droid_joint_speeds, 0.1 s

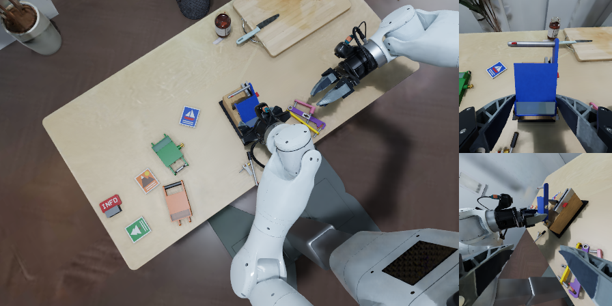R joints 2 -34 -36 -75 99 29 63, 411 -151 172, -4 91 -42, 51 -34 -79, 78. L joints 68 -79 -48 -107 -83 48 83, 472 23 113, 63 -2 -78, -3 -100 1, 66. Camera 304 207 903, 14 -9 -99, -52 -85 0

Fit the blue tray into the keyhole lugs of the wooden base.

[0.00, 0.00, 0.00, 0.00, 0.00, 0.00, 0.00, 0.00, -1.74, 1.08, 1.55, 0.47, -2.30, -1.63, 0.28, 0.67]
